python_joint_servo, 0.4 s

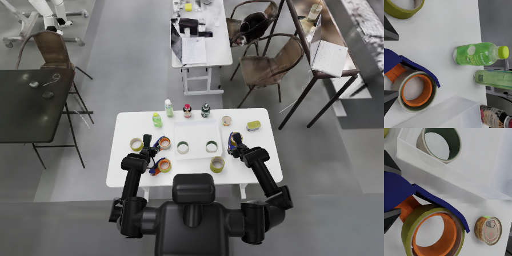R joints -22 -39 27 -94 -42 60 3, 514 -248 87, 50 26 -83, 44 -90 -2, 44. L joints -5 23 -3 -108 31 63 9, 509 288 118, 69 -6 -72, -9 -100 0, 66. Camera -100 -17 1474, 49 3 -87, 3 -100 -2
right.servo_j([-0.381, -0.677, 0.469, -1.643, -0.728, 1.043, 0.057])
right.gripper.move(0.044)
left.servo_j([-0.089, 0.407, -0.045, -1.887, 0.547, 1.105, 0.155])
left.gripper.move(0.066)

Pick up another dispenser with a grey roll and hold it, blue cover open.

right.servo_j([-0.372, -0.667, 0.495, -1.614, -0.694, 1.004, 0.049])
right.gripper.move(0.000)
left.servo_j([-0.070, 0.388, -0.038, -1.865, 0.539, 1.082, 0.170])
left.gripper.move(0.064)
